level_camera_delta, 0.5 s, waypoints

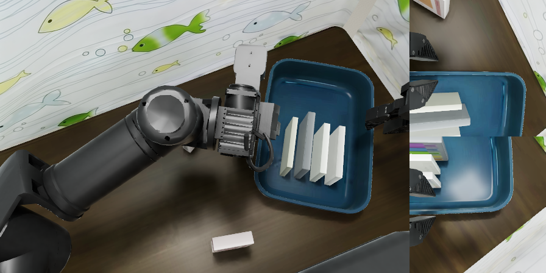R 365 648 271, -6 99 15, 97 9 -22, 31. L 109 643 262, 20 94 28, 97 -15 -20, 30. Camera 766, 0 94 35, 100 0 0

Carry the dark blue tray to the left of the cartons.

R512505492502498508501 L510509499500500500499
